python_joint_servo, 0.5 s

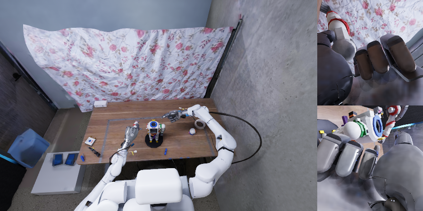R joints 10 -58 -64 -87 68 -42 44, 559 -73 321, -43 90 -4, -41 -15 90, 42, tips -48 -129 238, -48 -182 242, -20 -140 138, -1 -142 133, 16 -149 128. L joints 84 46 6 -139 98 15 3, 495 164 294, 85 18 -49, 52 -19 83, 27, tips -84 144 212, -85 186 218, -43 152 124, -25 150 119, -8 162 111. Camera -118 13 1284, 65 -4 -76, -6 -100 1
right.servo_j([0.172, -1.013, -1.109, -1.520, 1.189, -0.738, 0.775])
right.gripper.move(0.042)
right.move_thumb(-0.048, -0.129, 0.238)
right.move_index(-0.048, -0.182, 0.242)
right.move_middle(-0.020, -0.140, 0.138)
right.move_ring(-0.001, -0.142, 0.133)
right.move_little(0.016, -0.149, 0.128)
left.servo_j([1.466, 0.808, 0.099, -2.427, 1.707, 0.254, 0.044])
left.gripper.move(0.027)
left.move_thumb(-0.084, 0.144, 0.212)
left.move_index(-0.085, 0.186, 0.218)
left.move_middle(-0.043, 0.152, 0.124)
left.move_ring(-0.025, 0.150, 0.119)
left.move_little(-0.008, 0.162, 0.111)

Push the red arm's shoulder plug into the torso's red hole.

right.servo_j([0.113, -1.108, -1.123, -1.518, 1.102, -0.572, 0.837])
right.gripper.move(0.045)
right.move_thumb(-0.048, -0.130, 0.238)
left.servo_j([1.413, 0.839, 0.053, -2.469, 1.535, 0.172, -0.137])
left.gripper.move(0.000)
left.move_thumb(-0.084, 0.143, 0.212)
